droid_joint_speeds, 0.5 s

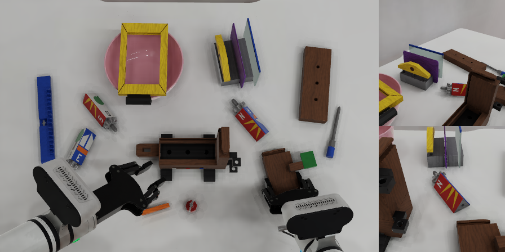R joints -1 102 -154 -86 -44 35 91, 313 -171 17, 69 15 -70, 21 -98 0, 52. L joints -9 -86 150 94 -157 0 116, 309 71 117, 51 -65 -57, -77 -64 4, 29. Camera 165 5 950, 27 0 -96, 0 -100 0

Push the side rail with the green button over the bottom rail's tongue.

[0.02, -0.11, -0.02, -0.23, 0.17, 0.11, -0.14, 0.83, -0.08, 0.03, 0.00, -0.05, 0.04, -0.12, 0.05, 0.00]
